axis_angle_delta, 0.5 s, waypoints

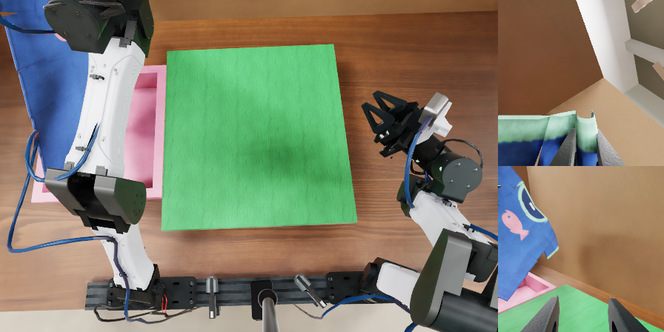R 323 -207 300, 66 73 21, 75 -66 -7, 33. L 422 341 603, 24 91 34, 34 -41 85, 11. Camera 18 18 885, 31 0 -95, -3 -100 -1

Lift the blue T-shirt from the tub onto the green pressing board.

right position: 0.0 0.0 0.0; rotation: -0.57 -0.44 -0.69 0.1; gripper: 3.2
left position: -0.9 0.2 0.7; rotation: -0.44 -0.90 0.02 0.9; gripper: 0.0
